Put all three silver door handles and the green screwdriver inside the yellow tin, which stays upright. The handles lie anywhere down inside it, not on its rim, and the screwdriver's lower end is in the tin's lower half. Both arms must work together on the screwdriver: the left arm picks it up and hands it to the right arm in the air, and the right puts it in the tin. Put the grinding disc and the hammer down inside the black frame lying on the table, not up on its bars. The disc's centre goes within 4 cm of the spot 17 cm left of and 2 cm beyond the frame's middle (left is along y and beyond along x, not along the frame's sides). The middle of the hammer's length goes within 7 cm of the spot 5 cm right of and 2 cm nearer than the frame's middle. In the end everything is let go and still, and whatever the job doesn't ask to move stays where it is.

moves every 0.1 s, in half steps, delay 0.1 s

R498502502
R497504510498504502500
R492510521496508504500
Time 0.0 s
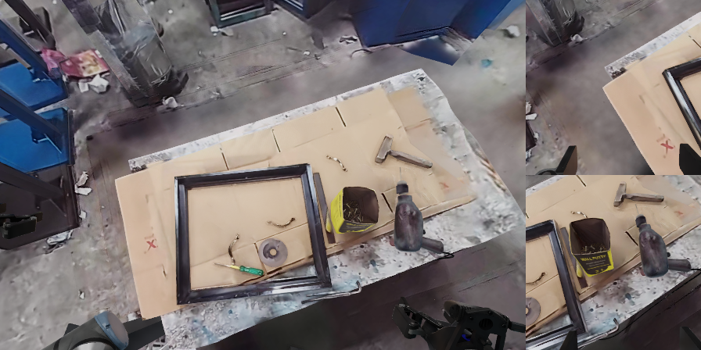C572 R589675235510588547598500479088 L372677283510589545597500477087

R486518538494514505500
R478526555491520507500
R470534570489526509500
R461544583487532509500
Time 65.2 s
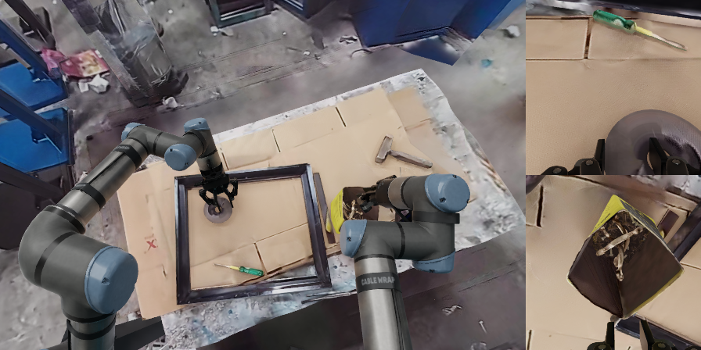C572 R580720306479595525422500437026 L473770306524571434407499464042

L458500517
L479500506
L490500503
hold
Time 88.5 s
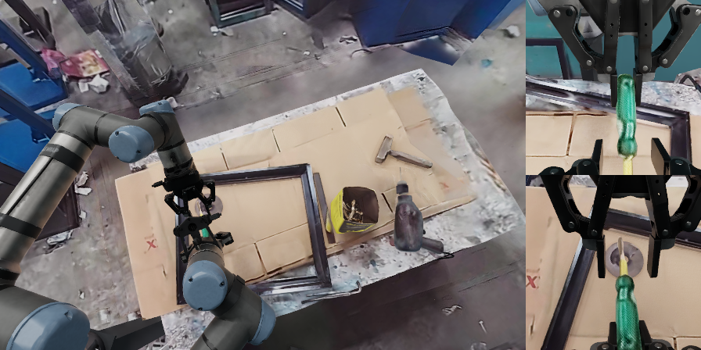C572 R469716273484591538592500539021 L464714286528564429407499463046

L479458549
L485472532
L492486517
L495494509
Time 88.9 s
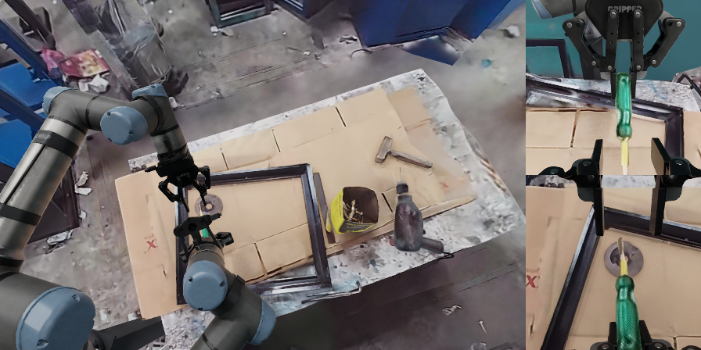C572 R470717273484591538592500539021 L462709292528564429407499463046

L498498504
hold
hold
L502504498
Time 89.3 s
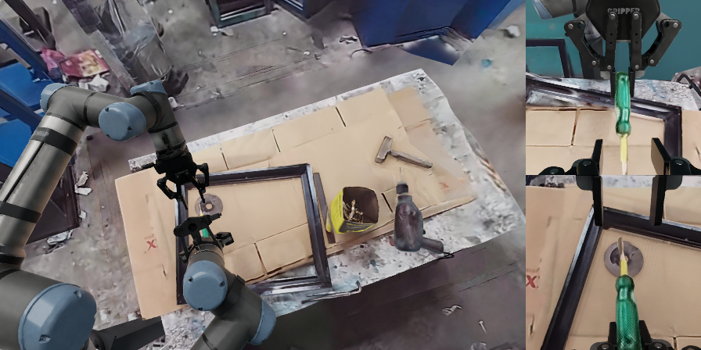C572 R470717273484591538592500539021 L461708293528564429407499463046

L502504496
L502504496
L502502496
hold
hold
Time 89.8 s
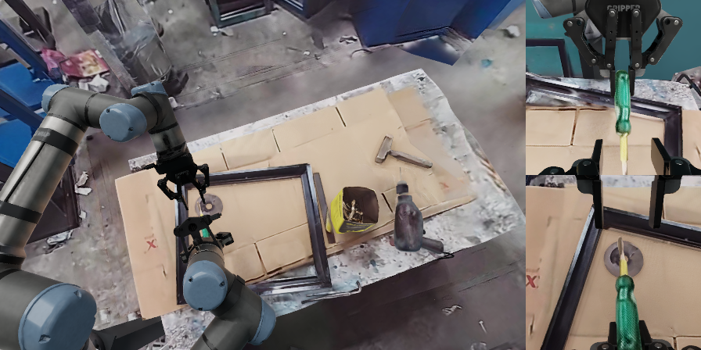C572 R470717273484591538592500539021 L461709293528564428407499463046

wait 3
L478502521500494500500
L426508563500480500500
L356518613500464500500
L289526648500448500500
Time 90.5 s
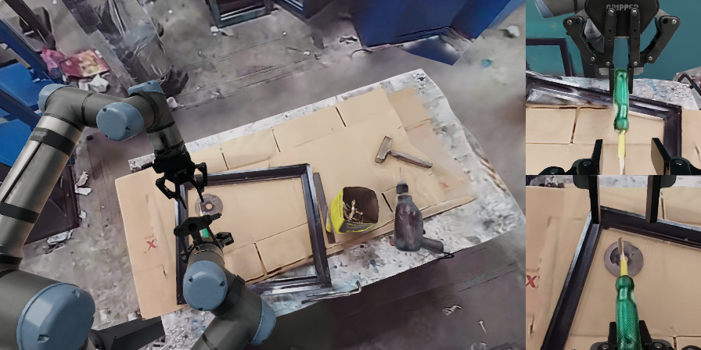C572 R470717273484591538592500539021 L459708295530564429408499461046

L315524625500456500500
L300526619500454500500
L331522591500462498500
L374518564500472498500
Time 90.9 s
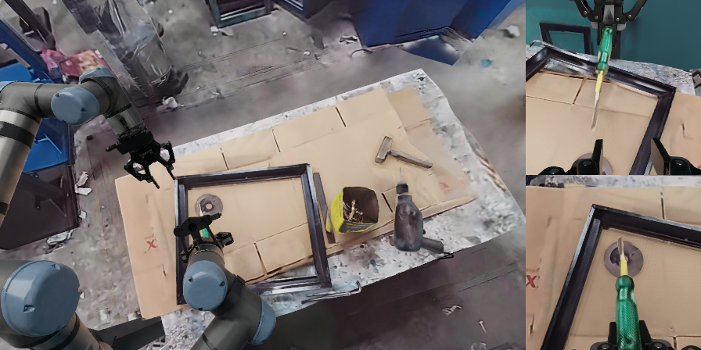C572 R470717273484591538592500539021 L436711311543564436417499444046

L418512539500482498500
L454508521500490500500
L477506511
L489504505
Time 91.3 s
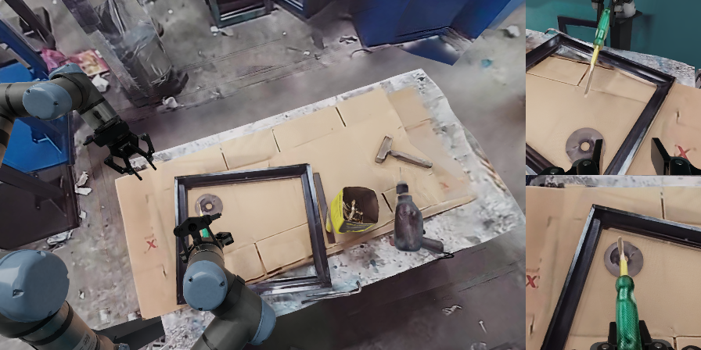C572 R470716273484591538592500539021 L424712317549564441423500436046

L494502503
hold
hold
L504502500
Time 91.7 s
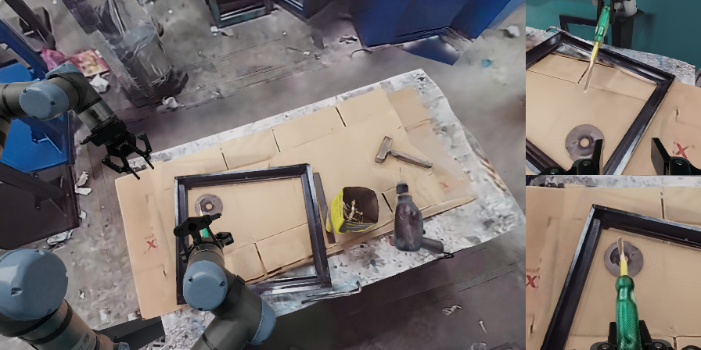C572 R470716273484591538592500539021 L423713318549564441424500436046

L504500500
L504500500
L504500500
hold
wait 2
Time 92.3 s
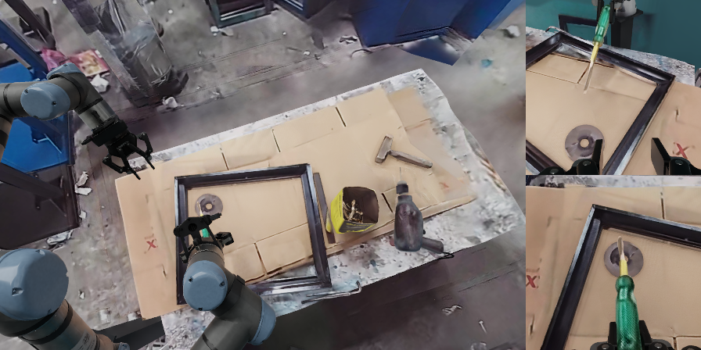C572 R470716273484591538592500539021 L423713318549564441423500436046

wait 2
R509498507498504500490
R533494527494514501490
R572486554488528499490
R622480585478544500490
R675470609470562501490
R727460622462578502490
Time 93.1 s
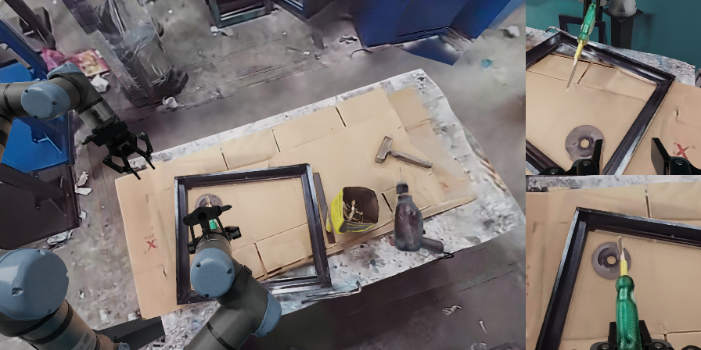C572 R477715279487593535595501530021 L423713318549564441423500436046

R690466596468564502490
R724458592464574504490
R756452580460582506490
R710460559468568506490
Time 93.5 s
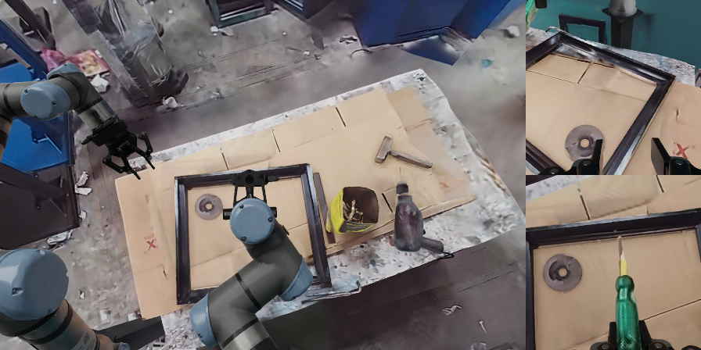C572 R502710292495597524600505501021 L423713318549564441423500436046

R745452549464578506490
R765446531463584508490
R713456519471568507490
R732450502467574510490
